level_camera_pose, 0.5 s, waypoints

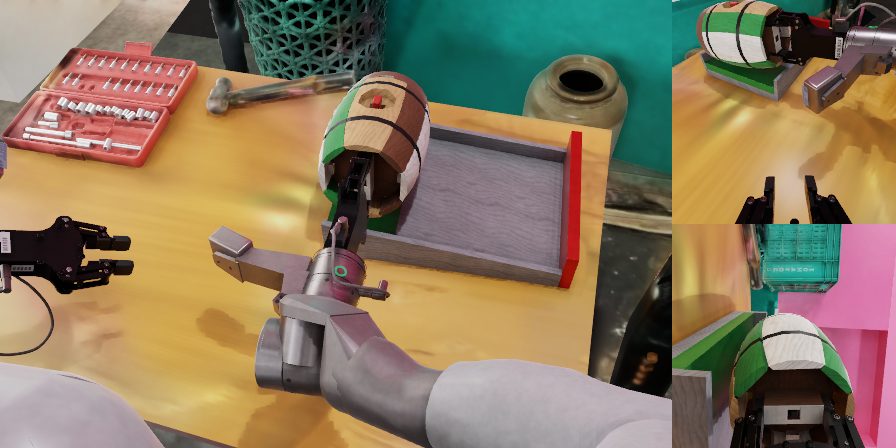R -13 605 545, 23 13 96, 4 -99 13, 52. L -290 597 444, 85 47 26, 29 0 -96, 28. Camera 725, -6 78 62, 100 8 0
R497651386523513596504401513052 L428649361585547526529500404028

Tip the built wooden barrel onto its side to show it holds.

R496649387523511597503401510011 L427649361585546526529500404027
